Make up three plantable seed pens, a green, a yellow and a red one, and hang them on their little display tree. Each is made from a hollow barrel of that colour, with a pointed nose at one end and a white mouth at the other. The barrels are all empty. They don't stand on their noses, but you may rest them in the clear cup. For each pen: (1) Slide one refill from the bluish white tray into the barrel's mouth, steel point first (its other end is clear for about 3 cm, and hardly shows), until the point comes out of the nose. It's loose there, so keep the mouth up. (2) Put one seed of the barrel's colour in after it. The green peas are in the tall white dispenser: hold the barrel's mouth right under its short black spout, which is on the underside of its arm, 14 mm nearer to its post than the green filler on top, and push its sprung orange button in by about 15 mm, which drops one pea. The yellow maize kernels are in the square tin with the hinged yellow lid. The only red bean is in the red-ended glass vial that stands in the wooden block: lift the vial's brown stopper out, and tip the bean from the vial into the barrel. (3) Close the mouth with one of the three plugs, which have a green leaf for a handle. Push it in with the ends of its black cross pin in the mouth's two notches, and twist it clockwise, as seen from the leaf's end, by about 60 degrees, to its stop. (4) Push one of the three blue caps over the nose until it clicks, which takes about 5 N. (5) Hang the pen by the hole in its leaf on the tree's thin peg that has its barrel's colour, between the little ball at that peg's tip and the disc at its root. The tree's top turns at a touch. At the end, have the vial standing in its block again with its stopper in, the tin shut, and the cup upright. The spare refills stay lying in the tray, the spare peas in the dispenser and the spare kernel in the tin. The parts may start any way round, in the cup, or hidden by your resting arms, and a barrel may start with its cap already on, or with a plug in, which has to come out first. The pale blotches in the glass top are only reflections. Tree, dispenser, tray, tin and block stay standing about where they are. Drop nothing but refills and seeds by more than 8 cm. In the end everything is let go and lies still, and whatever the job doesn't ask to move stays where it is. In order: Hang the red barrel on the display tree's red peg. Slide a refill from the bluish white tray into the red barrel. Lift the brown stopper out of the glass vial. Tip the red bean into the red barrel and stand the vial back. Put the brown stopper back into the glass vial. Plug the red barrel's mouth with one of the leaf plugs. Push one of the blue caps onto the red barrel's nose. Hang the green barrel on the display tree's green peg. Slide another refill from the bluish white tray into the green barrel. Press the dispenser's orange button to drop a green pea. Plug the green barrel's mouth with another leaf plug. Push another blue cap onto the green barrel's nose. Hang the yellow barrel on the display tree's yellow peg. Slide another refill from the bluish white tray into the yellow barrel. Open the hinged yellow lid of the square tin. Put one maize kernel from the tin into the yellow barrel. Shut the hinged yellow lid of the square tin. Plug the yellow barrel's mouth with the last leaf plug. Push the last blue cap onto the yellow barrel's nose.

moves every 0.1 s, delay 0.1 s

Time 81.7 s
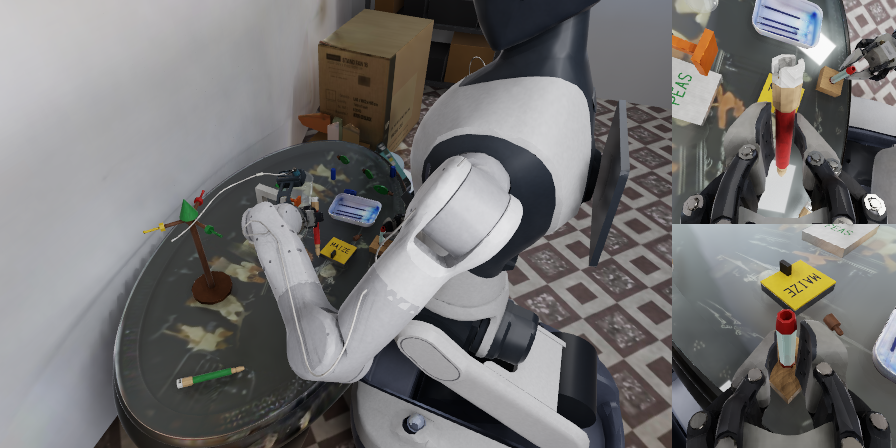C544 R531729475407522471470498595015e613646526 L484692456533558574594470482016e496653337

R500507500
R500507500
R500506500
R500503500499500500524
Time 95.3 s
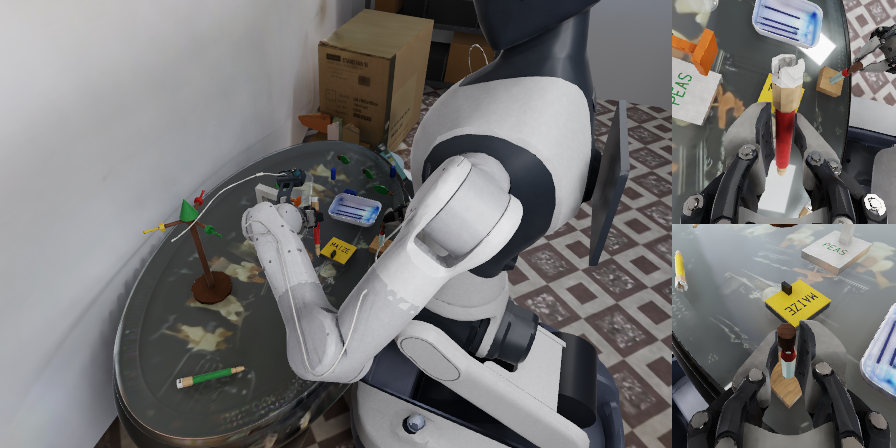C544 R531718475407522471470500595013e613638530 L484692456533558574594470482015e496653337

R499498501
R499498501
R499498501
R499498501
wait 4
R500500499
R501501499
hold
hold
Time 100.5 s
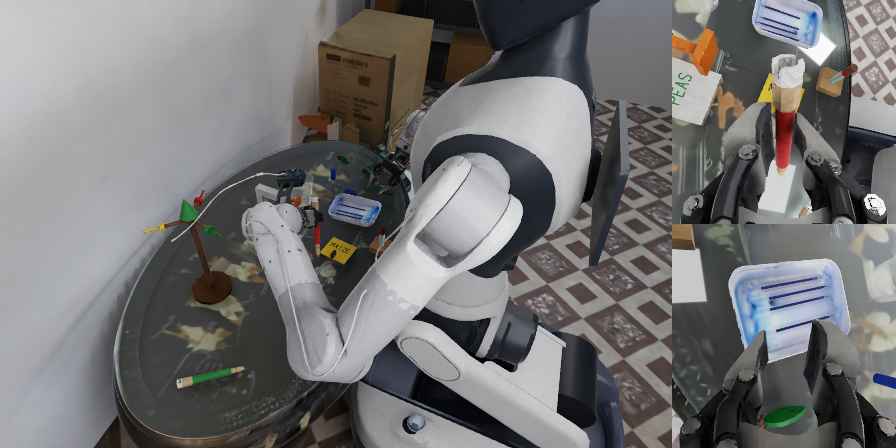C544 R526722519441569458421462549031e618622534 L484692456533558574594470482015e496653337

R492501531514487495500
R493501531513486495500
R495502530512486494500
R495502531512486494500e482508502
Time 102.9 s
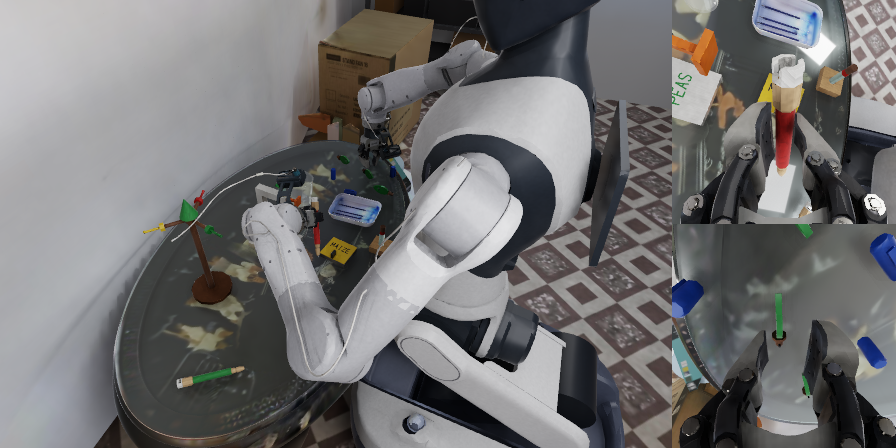C544 R526729563497599487412492454031e586626536 L484692456533558574594470482015e496653337

R502502499
R502502499
R502502499
R502502499
R502502499
R501502499
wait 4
R500509501
R501516501
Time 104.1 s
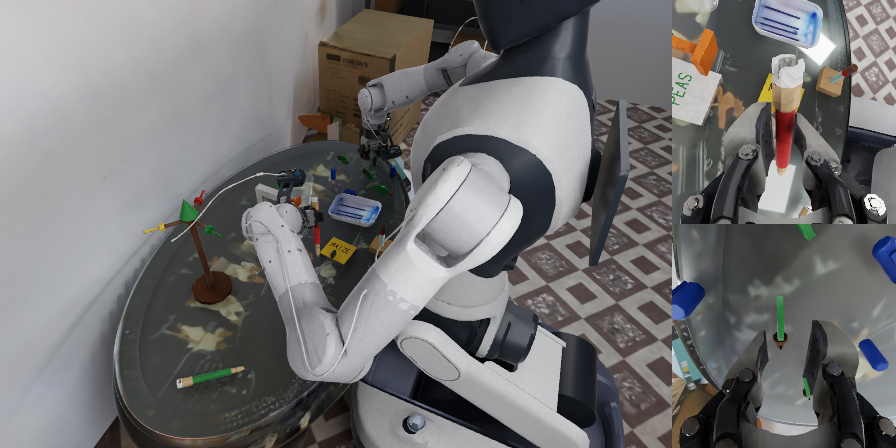C544 R526730563498599488412492453031e585626535 L484692456533558574594470482015e496653337

R502518501500501499500
R501511501
R500508501
R500508501
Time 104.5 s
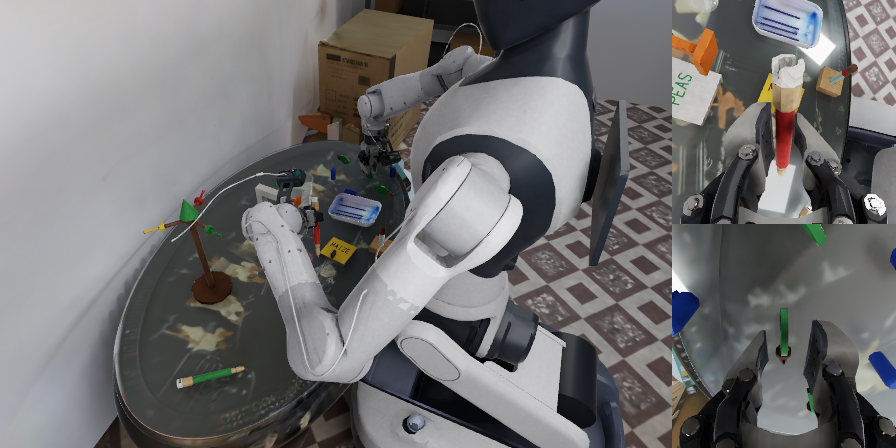C544 R527736563499599488412493453031e582629534 L484692456533558574594470482015e496653337

R500508501500502500500
R500507501
R500507501
R499507500
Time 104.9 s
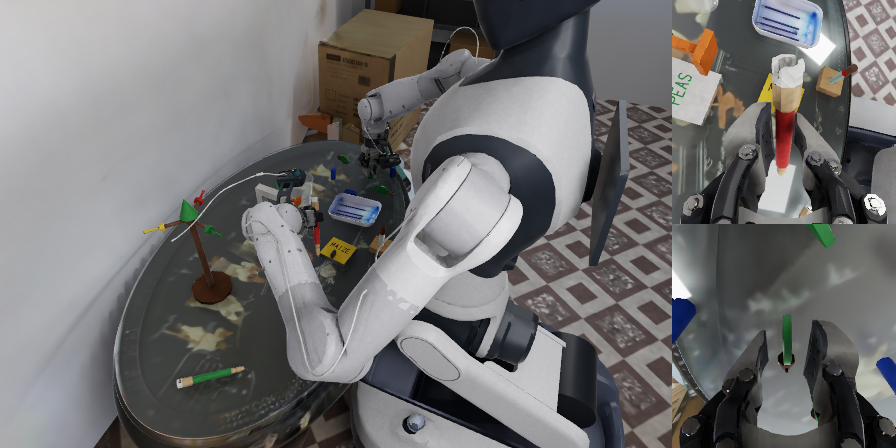C544 R527739563499599488411493455031e581631533 L484692456533558574594470482015e496653337

R499507500
R499504501
R500501501500501500469
R499499500500501500469
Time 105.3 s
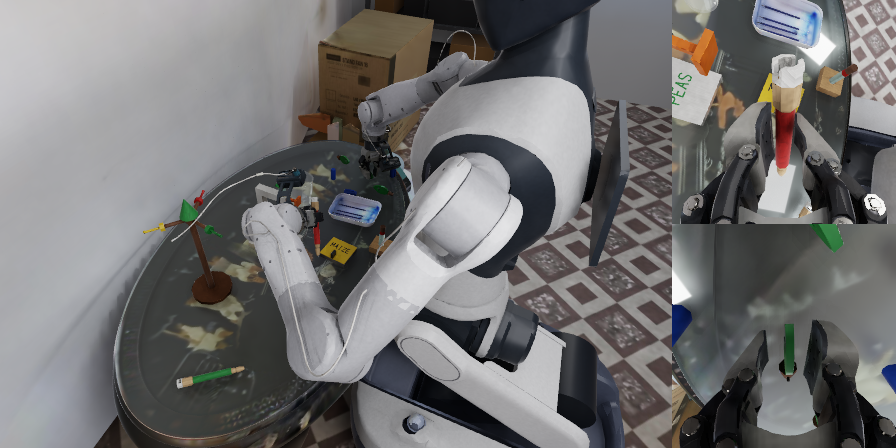C544 R527742563499599488411493455025e580633533 L484692456533558574594470482015e496653337

R499499500499500500482
R498499500499500501495
R499500501500500501495
R499500500500501500495
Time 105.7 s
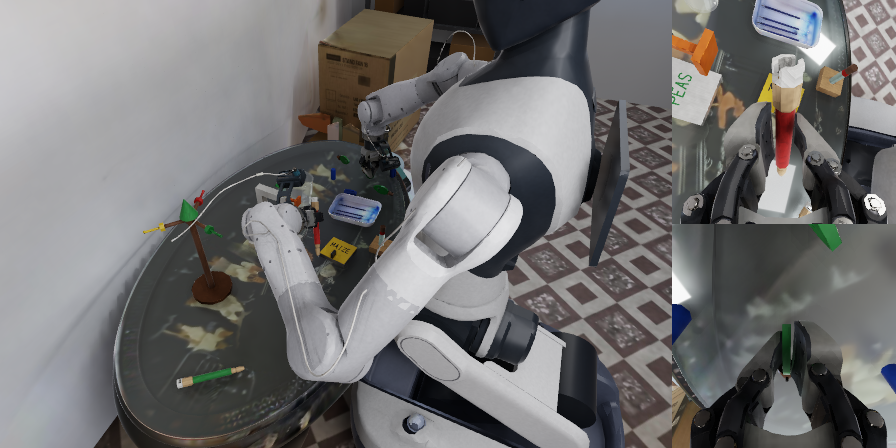C544 R527742563498599487411493455006e579633532 L484692456533558574594470482015e496653337

hold
hold
hold
hold
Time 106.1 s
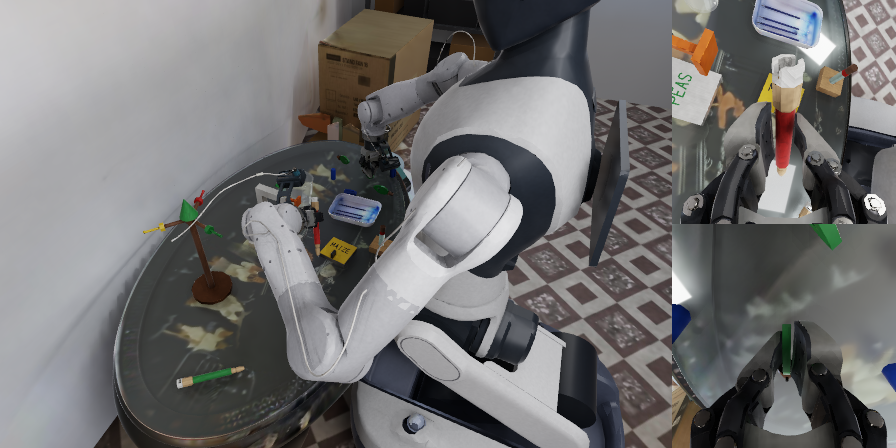C544 R527742563499599487411493455006e580632533 L484692456533558574594470482015e497653337

R499484498 L499503501506499502490
R498470496499501501495 L498506502511499504490
R496464496498501503495 L499510500511499504490
R492472485495503504495 L497510500511498504490
R488478474492506505495 L498509501512497504490
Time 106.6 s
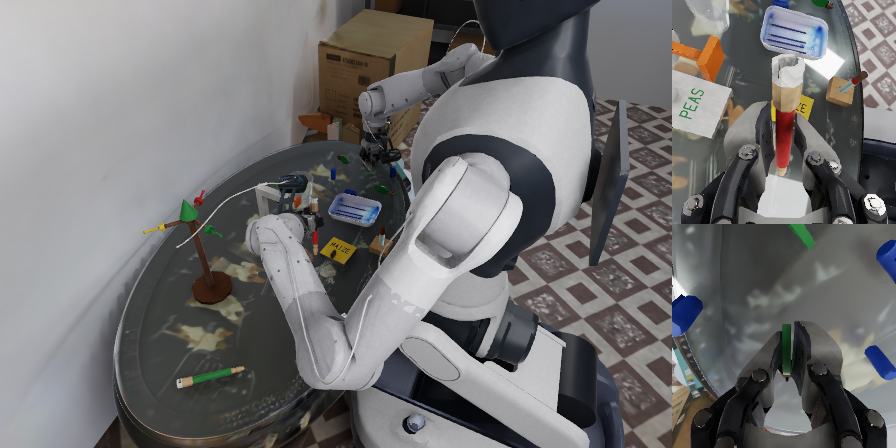C544 R527732561497599485410491458006e585627535 L483694457528549582596480479015e501655335

R487482472491506506495 L499508501511498503490
R488483474492506506495 L499508501511498503490
R488483472491507506495 L497509502512497505490
R488484472491506505495 L498510501511498504490e505502498
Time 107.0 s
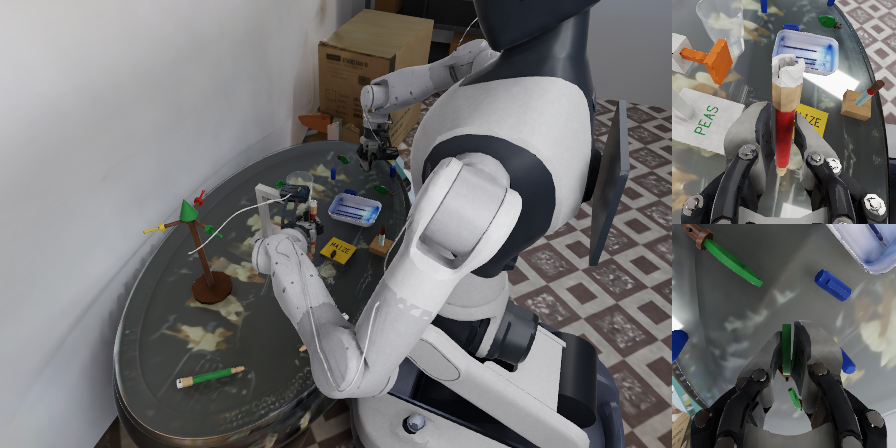C544 R522725550488596473407479469006e591625536 L482697458523536591597490479015e506658333

R489485472491506505495 L499509501511498504490e502501499
R488484470490507505495 L498511500511497505490
R490485472491506505495 L499511500510497504490
R490485472491506505495 L500511501510498504490
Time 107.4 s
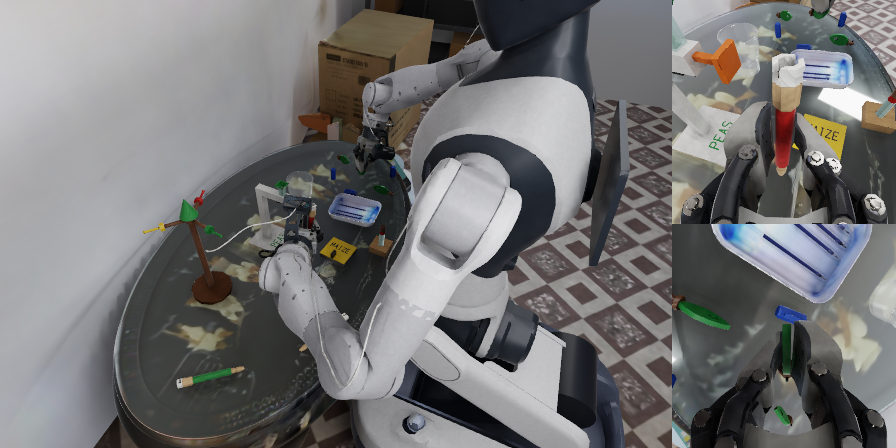C544 R517719538478590462407469481006e596625537 L481699458517521596598501482015e508660334

R490484470490507505495 L499509502512497505490
R490486472491506504495 L499510502511497504490
R490486472490506504495 L500512501510497504490
R489484470489506505495 L498511502511497505490
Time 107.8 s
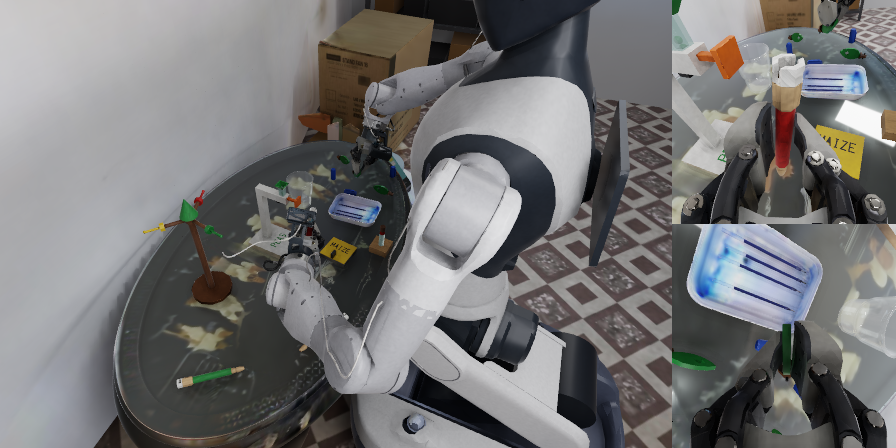C544 R513713526468582452408462496006e600625536 L480702459512505599599511487015e510662337

R491486473491506504495 L498510502510497505490
R491486472491506504495 L499507501505499502490
R490484470489506504495 L500504500
R491485472490505504495
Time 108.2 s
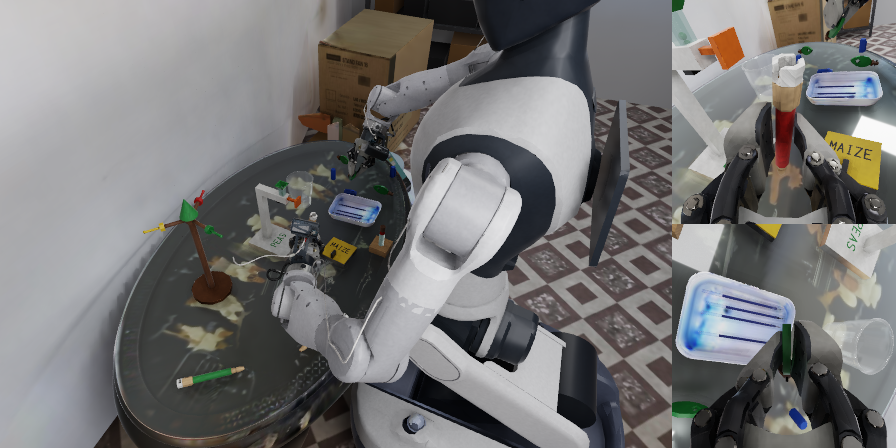C544 R508706515459572444410457511006e603625536 L480705459509495599598517492015e511664342

R491486473490505504495
R490485470489506505495
R491486472490505504495
R491486472490505503495
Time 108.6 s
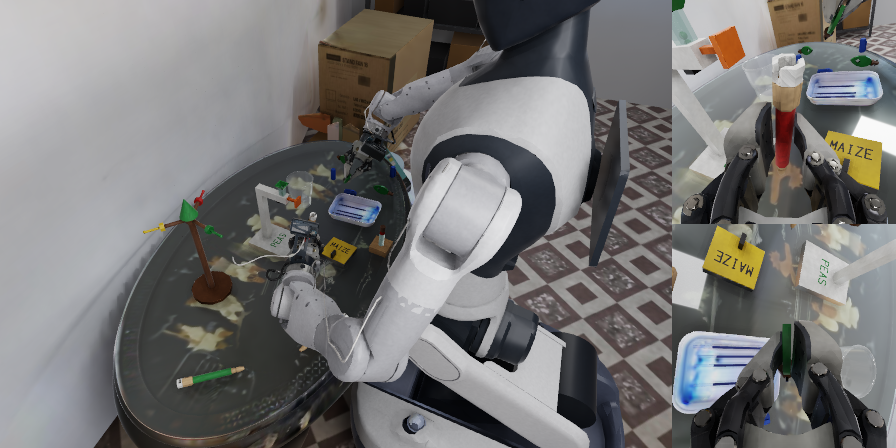C544 R504700503450560438415454525006e605626536 L479705459510495599598517491015e511664342

R489484471489506504495
R491485471490504504495
R492486471490504504495
R490484470489505504495
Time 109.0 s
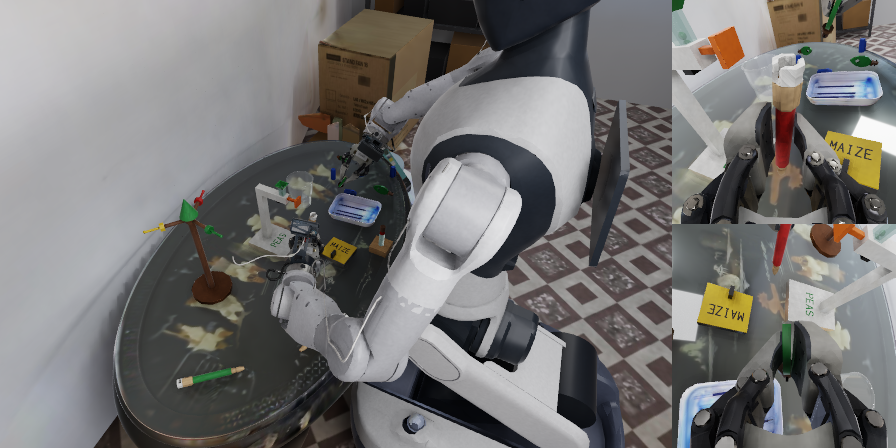C544 R500694492442547434420455539006e606627535 L480705459510495599598517491015e511664343

R491486470489504503495
R490485470489504503495
R489484469488505504495e499513497
R491485469489504504495e499513496
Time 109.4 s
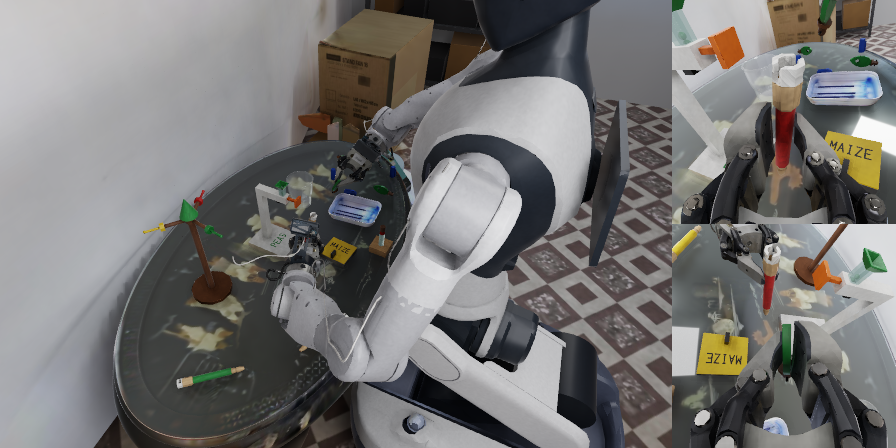C544 R495688481435533432425458552006e605630535 L480705459510495599598517491015e511664343

R491486469489504504495
R490484468488504504495
R491485470489503503495
R491486472490503503495
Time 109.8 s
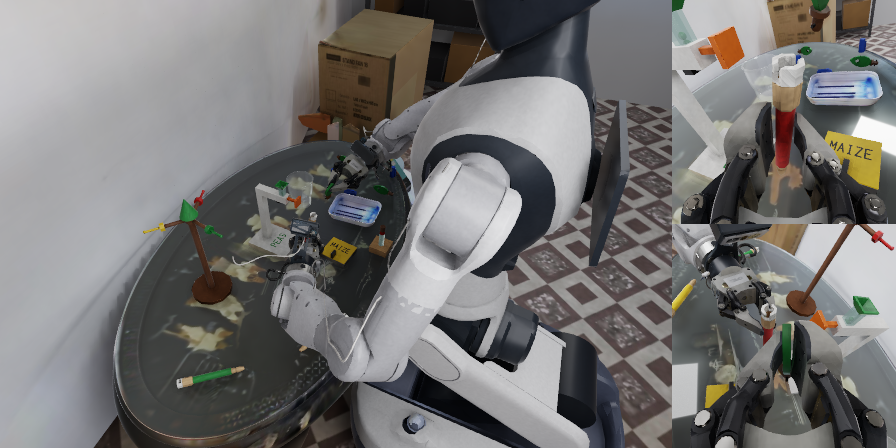C544 R491682469429518432431464563006e603635533 L480705459510495599598517491015e511664343

R492487475490503503495
R494488476491502503495
R495490481493502502495
R496493487495501501495
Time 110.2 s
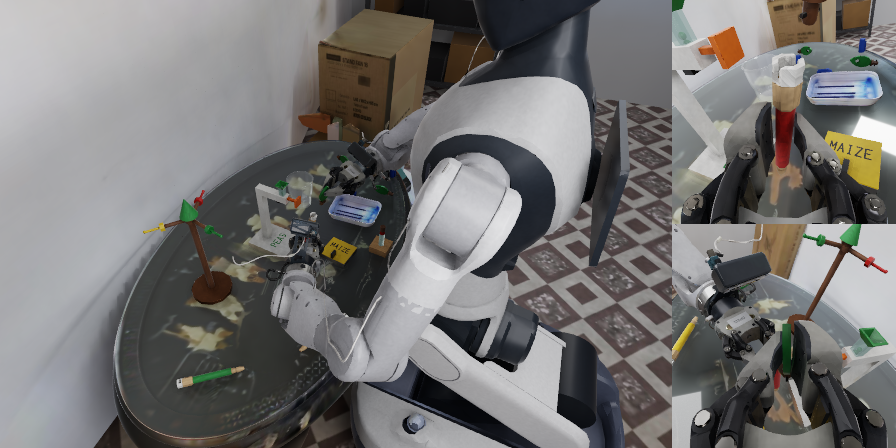C544 R488677460425507434435470570006e600639532 L480705459510495599598517491015e511664343

R496498490496501501495
R495502492497501502495
R496504493497501501495
R496504495497501500495
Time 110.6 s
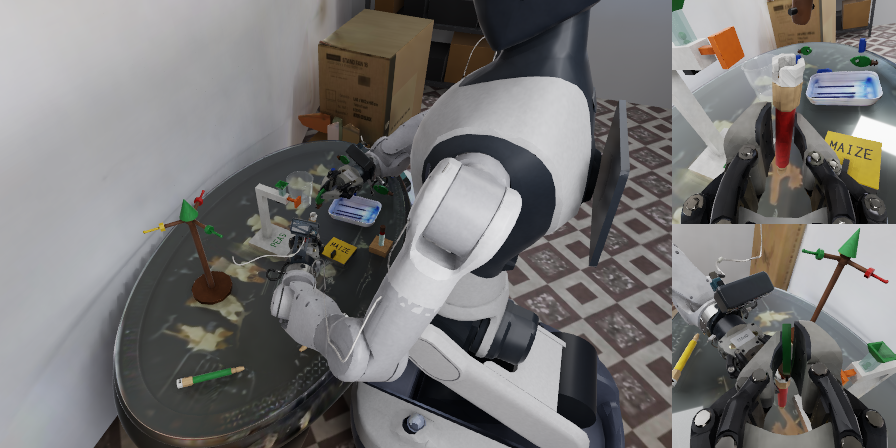C544 R486676456424502435437472572006e598642531 L480705459510495599598517491015e511664343

R496504495
R496504495498501501495e498510494
R497504494497501501495e498511494
R498502497
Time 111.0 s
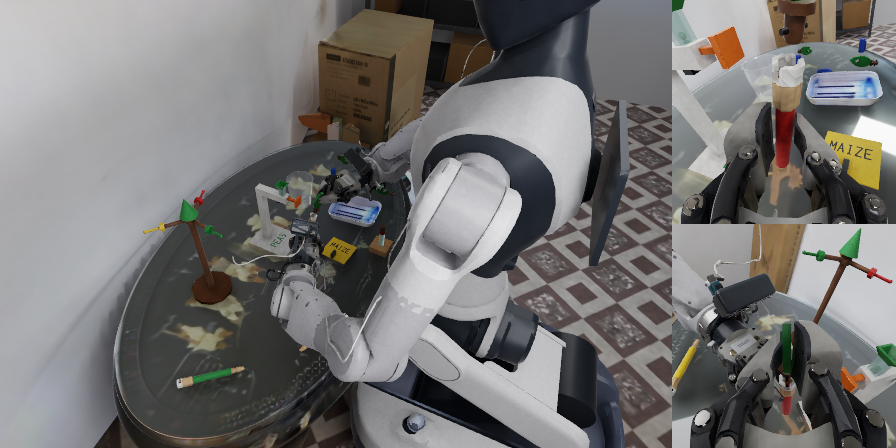C544 R484677453424499435438475574006e596645529 L480705459510495599598517491015e511664343

hold
hold
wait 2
R499501502
R499502503
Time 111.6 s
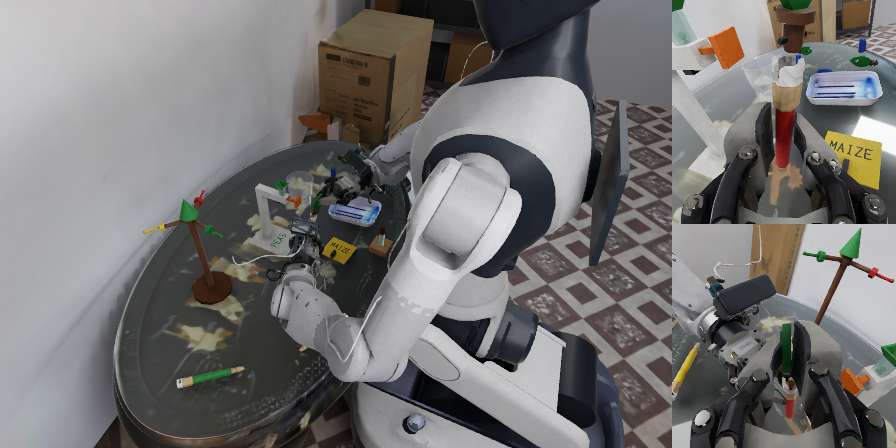C544 R484678453423498436438476575006e596646528 L480705459510495599598517491015e511664343

R499502503
R499502502
hold
hold
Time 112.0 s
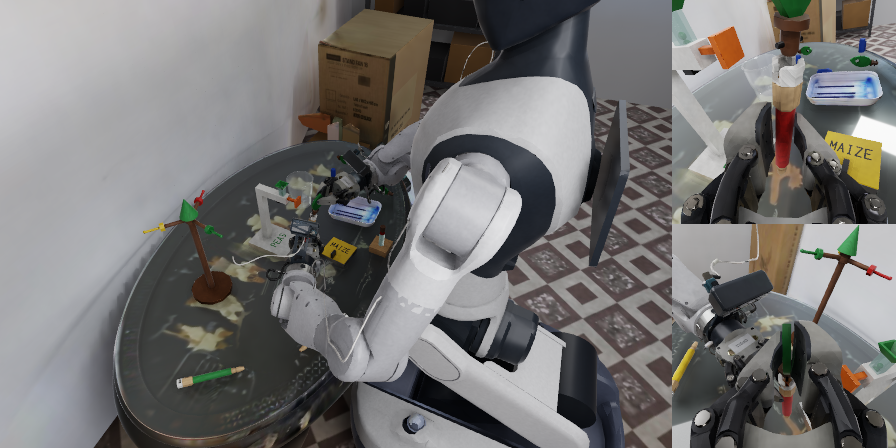C544 R484679454423498436438476575006e596646528 L480705459510495599598517491015e511664343

hold
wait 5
R499502501
R499505501
R499505501
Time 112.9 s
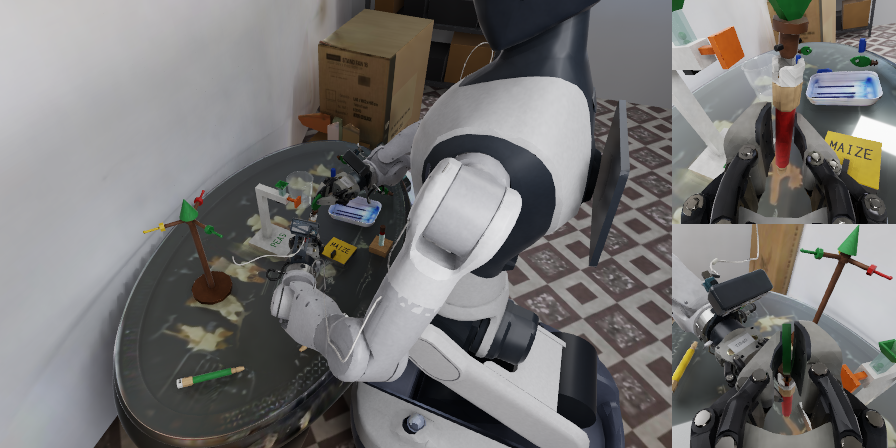C544 R483679454423498436438476575006e595646528 L480705459510495599598517491015e511664343

R499507500
R500508500
R500508500
R500510501
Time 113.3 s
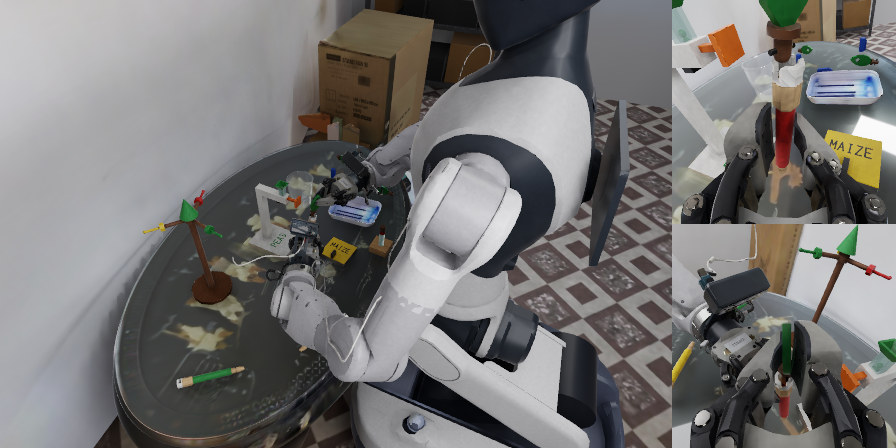C544 R482680455423497436438475575006e594647528 L479705459510495599598517491015e511664343

R500512501 L500498501
R501513501 L501497501
R500500500500500500495 L501497501
R500500500 L501495502
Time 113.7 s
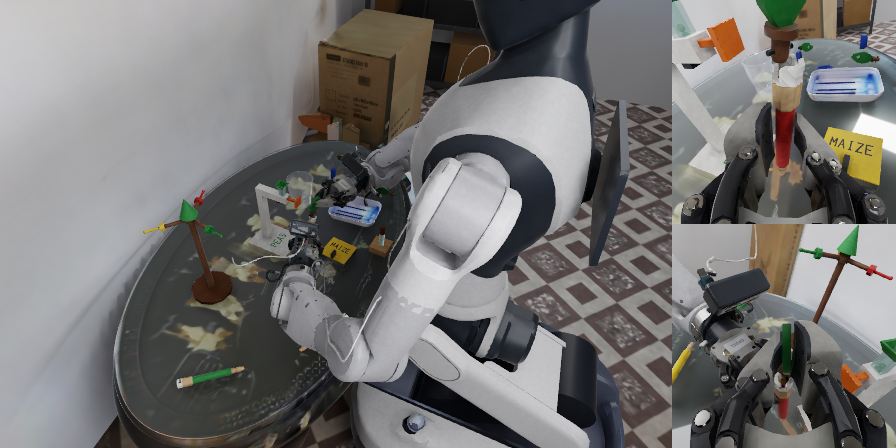C544 R482681454424496435438475575006e594648527 L479706459509496600598517491015e511664342

L501495502
R500503501 L501497501
R500503501 L501497501
R502505502 L501497501
R503508503501501498495 L501498501
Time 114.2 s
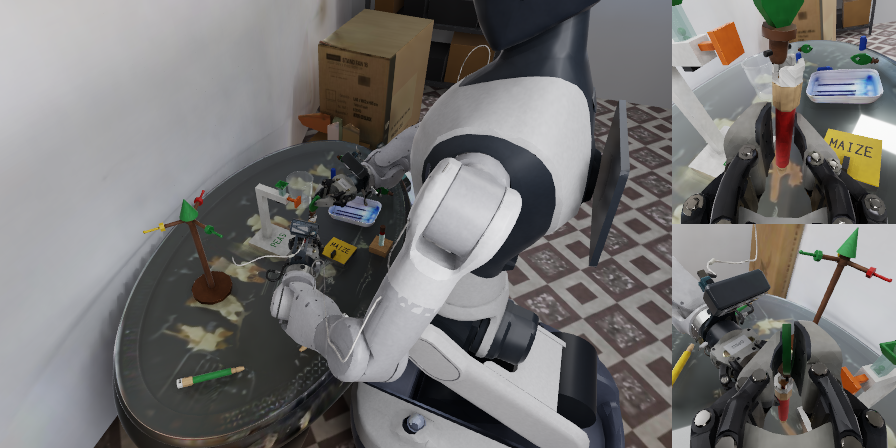C544 R482680454424495435438475574006e594648527 L479705459510496599598517491015e511664342

R503509503502501497495 L500498501
R503511504502501497495
R503513505502501497495 L499497501
R502514505502501497495 L499497501
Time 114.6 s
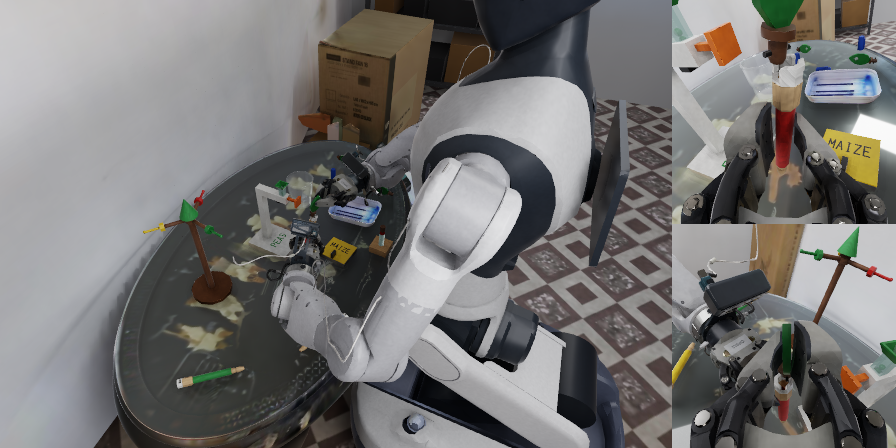C544 R482680454424496435438475574006e594648527 L480706459510496599598517491015e511664342

R501516505501501497495 L499497501
R501515505501501497495 L498496501
R502514505502501497495 L499496501
R502513505502502497495 L499495501
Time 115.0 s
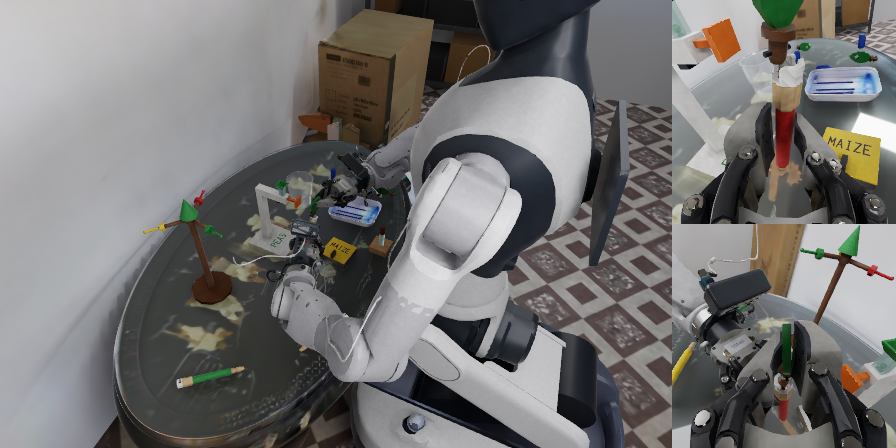C544 R482681454424495435438475574006e594648527 L480706459510497599598517491015e511664342

R502513505502502497495 L499495501
R502513505502501497495 L499495501
R502513505502501497495 L499495501
R502513505502501497495 L499495501
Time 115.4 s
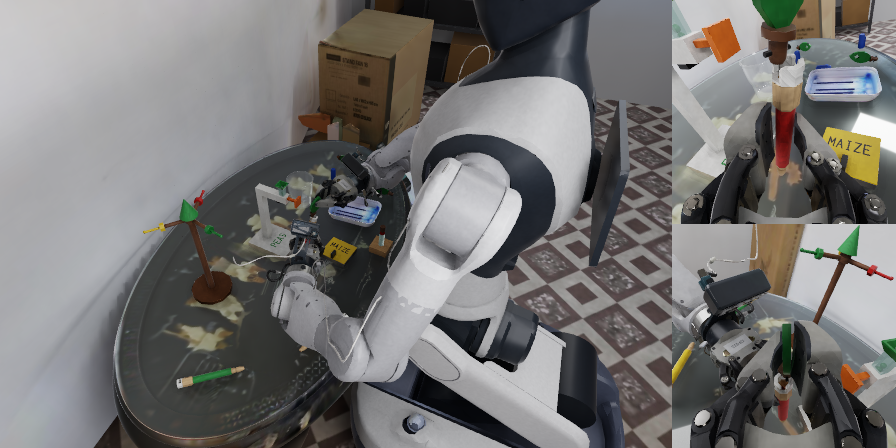C544 R482681454424495435438475574006e594648527 L480706459510497599598517491015e511664342

R502513505502501497495 L499495501
R502511505502501497495 L499495501
R503509504502501497495 L499496501
R502512505502501497495 L499497501
R501516505502501497495
R501516505502501497495
R501516505502502496495
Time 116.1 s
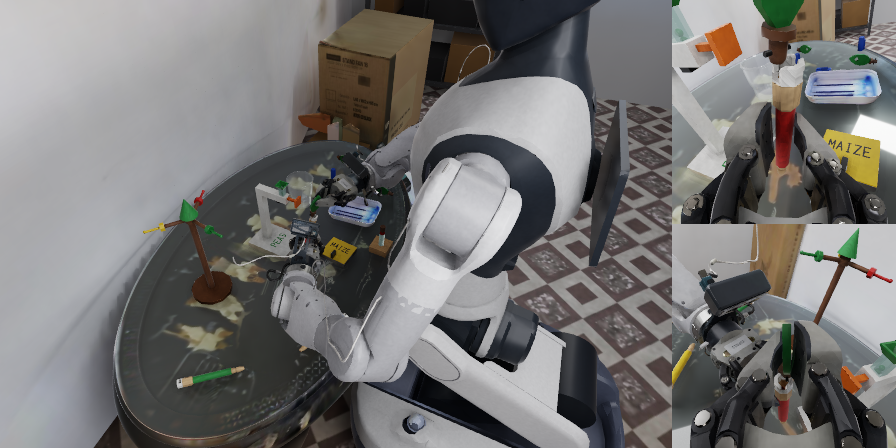C544 R482680454424495435438475574006e594648527 L480705459510496599598517491015e511664342

R502516505502502496495
R502516505502502496495
R502516505502501496495
R502516505502501496495
R502516505502501496495
R502516505502501497495
R502514505502501497495
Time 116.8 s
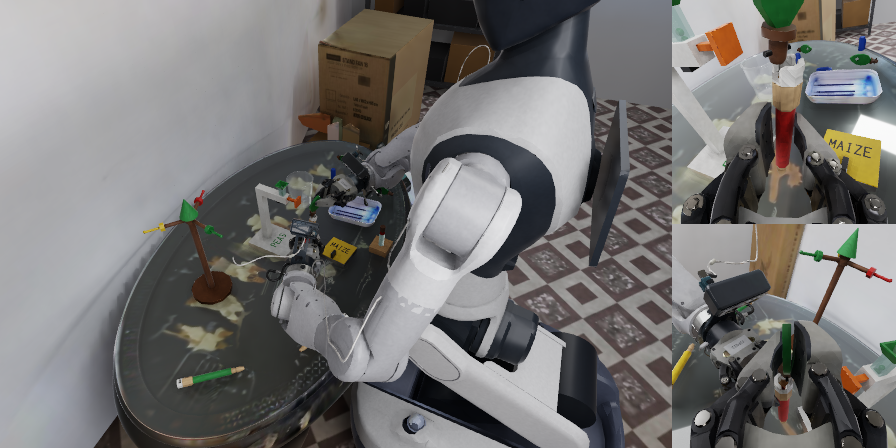C544 R482680454424495435438475574006e594648527 L480705459510496599598517491015e511664343

R502512504502501496495
R502512504502502496495
R502512504502501496495
R502515504502501497495
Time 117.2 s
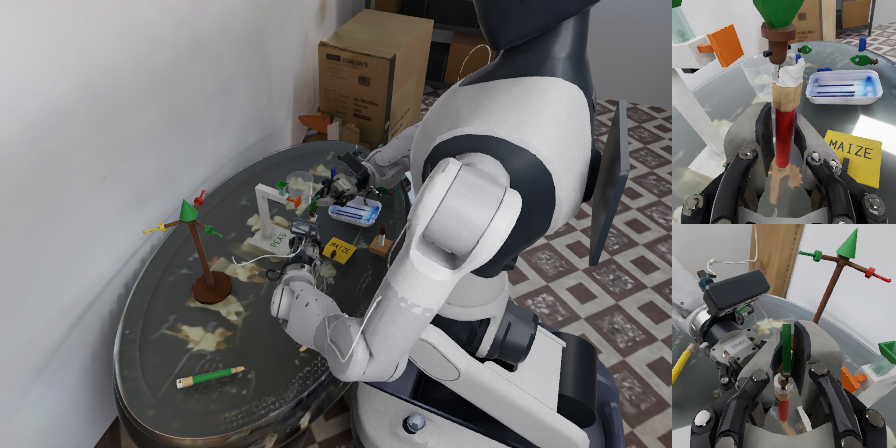C544 R482680454424495435438475575006e594648527 L480705459510495599598517491015e511664343

R502517505502501497495
R502517505502501497495
R502517505502501496495
R502517505502501496495
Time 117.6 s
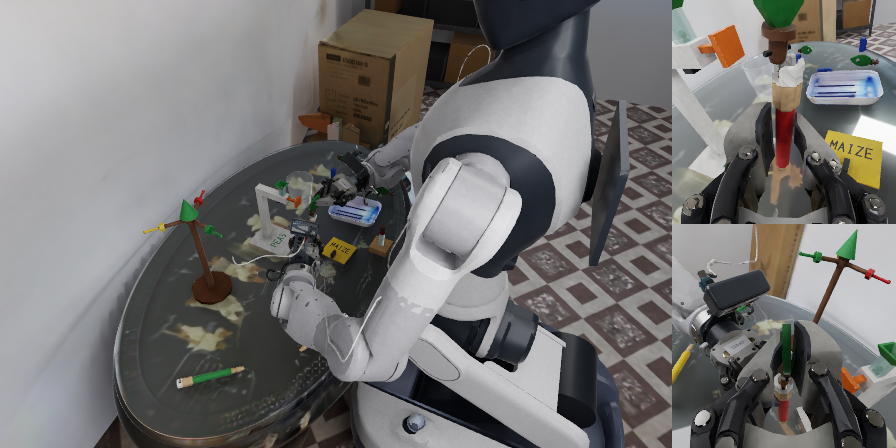C544 R482680454424495435438474574006e594648527 L479705459510495599598517491015e511664343

R502517505502501496495
R502516505502501496495
R502516505502502496495
R502516505502502496495
R502516504502501496495
R502516504502501496495
R502516505502501496495
R503514504502501496495
R504512504502501496495
R504513504502501496495
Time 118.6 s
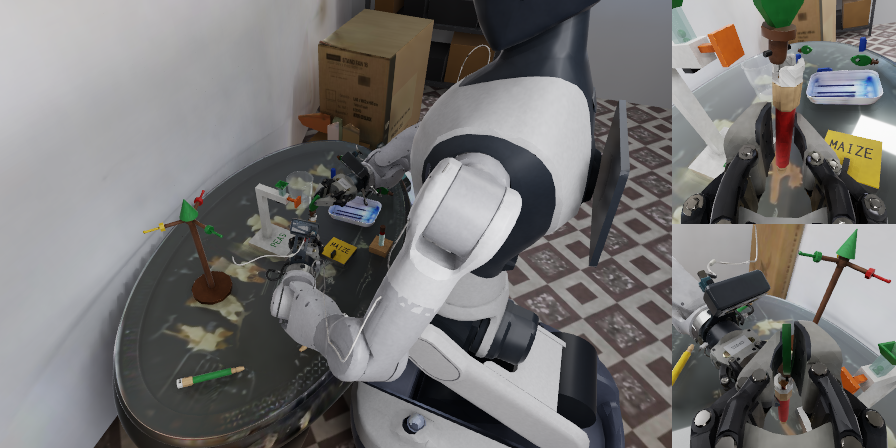C544 R482680454424495435438475574006e594648527 L480705459510495599598517491015e511664343

R504513503502501497495
R503516504502501497495
R502518504502501497495
R502517504502501496495
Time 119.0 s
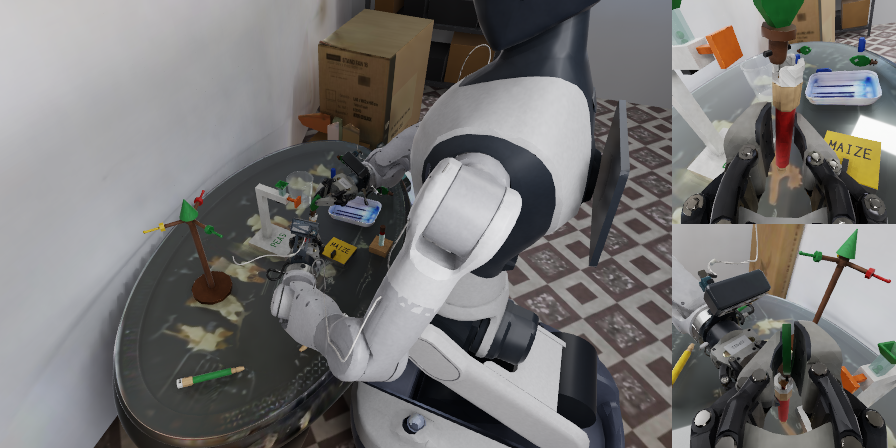C544 R482680454424495435438474574006e594648528 L480705460510495599598517491015e511664343

R502517504502501496495
R503517504502501496495
R503517504502501496495
R503517504502501496495
R503517504502501496495
R503517504502501496495
R503517504502501496495
R503514504502501496495
R504512503502501496495
R504513503502501496495
R503513504502501497495
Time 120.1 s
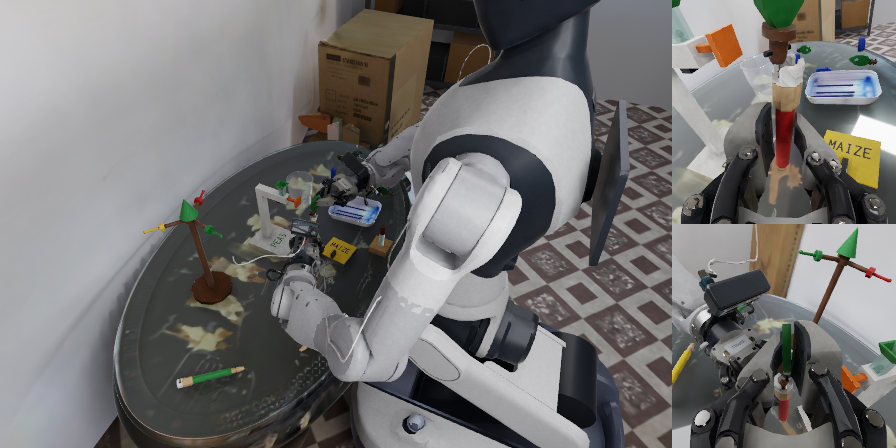C544 R482680454424495435438475574006e594648527 L480705459510496599598517491015e511664343

R502515504502501497495
R502517504502501497495
R502517504501501497495
R502517504501501496495
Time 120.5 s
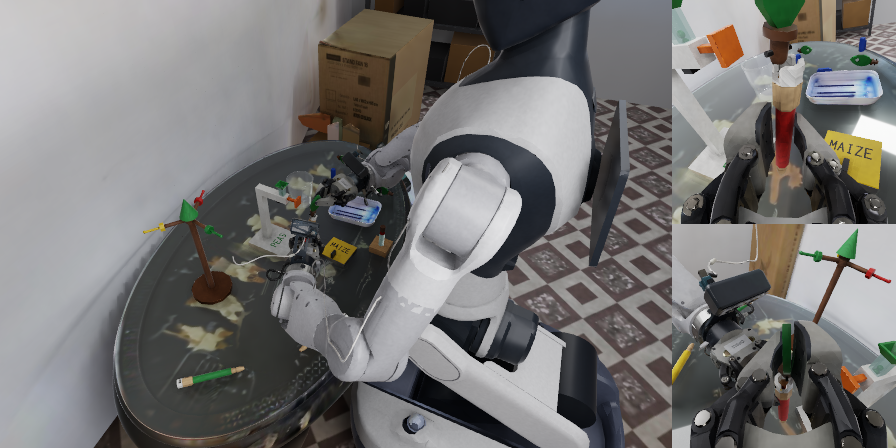C544 R482680454424495435438474574006e594648527 L479705459510495599598517491015e511664343

R502517504502501496495
R503516504502501496495
R503516504502501496495
R502516504502501496495
R502516504502501496495
R503516504502501496495
R503514504502501496495
R504512504502501496495
R504512504502501496495
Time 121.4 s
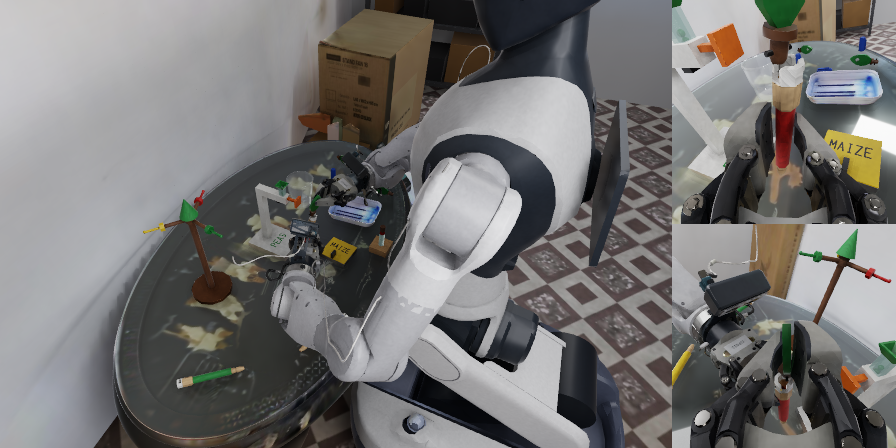C544 R482680454424495435438475574006e594648527 L480705459510496599598517491015e511664343

R503512504502501497495
R502515504502501497495
R501517505502501497495
R501517505502501497495
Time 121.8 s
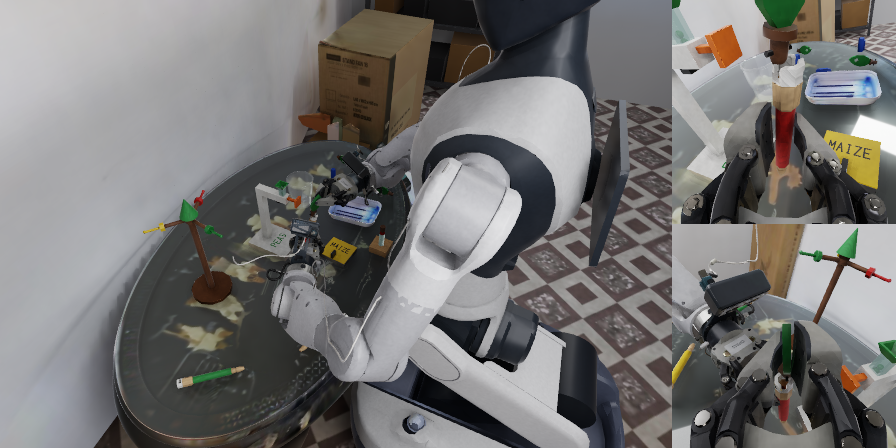C544 R482680454424495435438475574006e594648527 L480705459510495599598517491015e511664343

R502517505502501496495
R502516505502502496495
R502516505502502496495
R503516505502501496495
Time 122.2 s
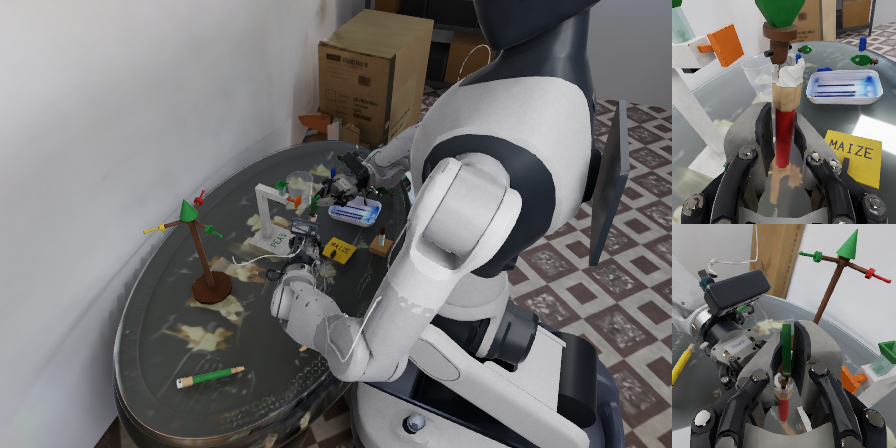C544 R482680454424494435438475574006e594648527 L479705459510496599598517491015e511664343

R503516505502501496495
R502516505502501496495
R502516505502501496495
R503514505502501496495
R503511504502501496495
R503512504502501496495
R502512505502501497495
R502514505502501497495
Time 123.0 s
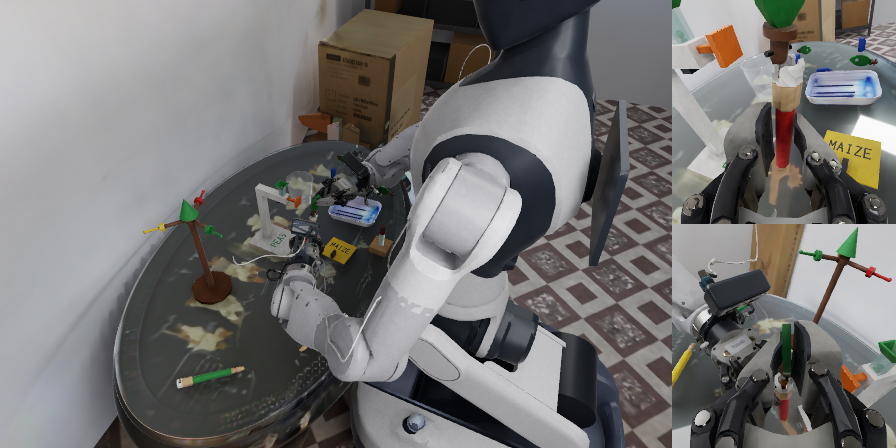C544 R482680455424495435438475574006e594648528 L480705459510495599598517491015e511664343

R501517505502501497495
R501516505502501497495
R501516505502502497495
R502516505502502497495
R502516505502501496495
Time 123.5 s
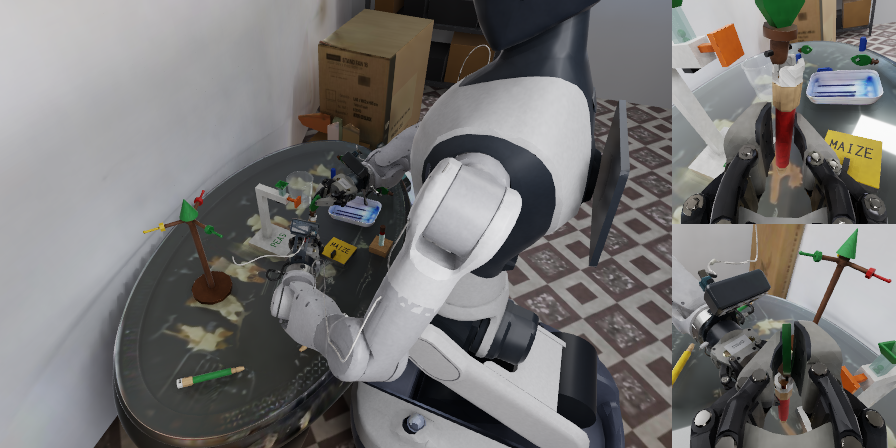C544 R482680454424495435438475574006e594648527 L479705459510496599598517491015e511664343

R502516505502501496495
R502516505502501496495
R502516505502501496495
R502516505502501496495
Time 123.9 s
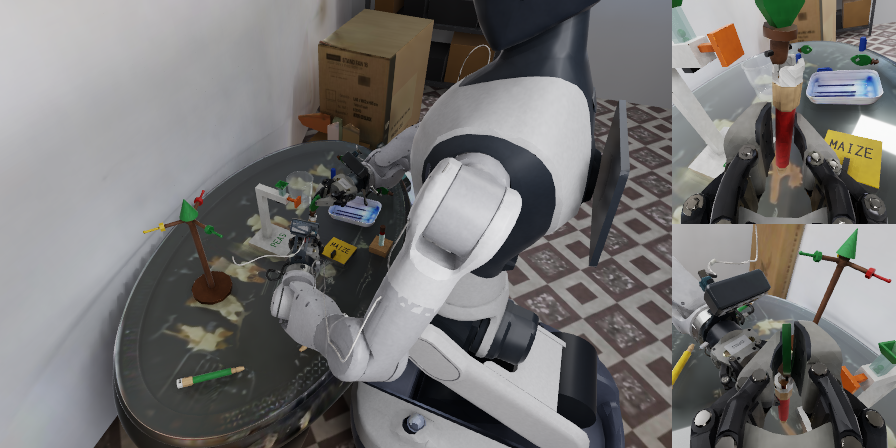C544 R482680454424495435438475574006e594648527 L479705459510496599598517491015e511664343

R502512504502502496495
R502507503502502496495
R502505502502501497495
R502503501502500498495
R503504501
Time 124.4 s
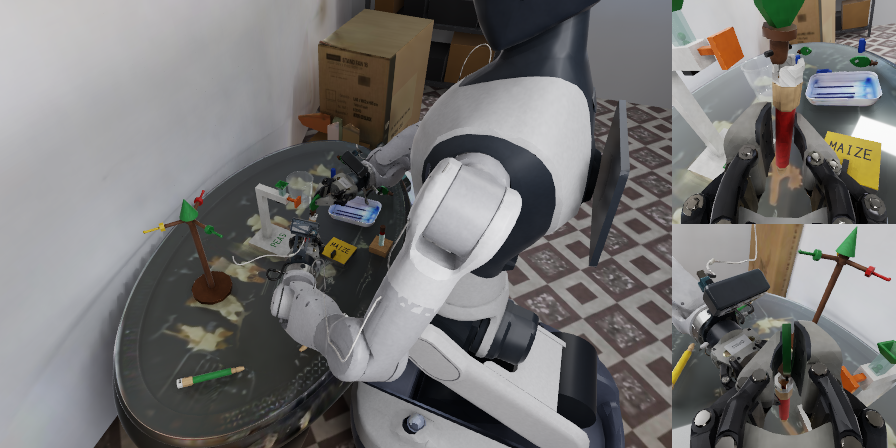C544 R482679454424496436438475575006e594647528 L480705460510495599598517491015e511664343

R504504501
R504506501 L499503499
R504507501 L500503499
R504506501 L500503499
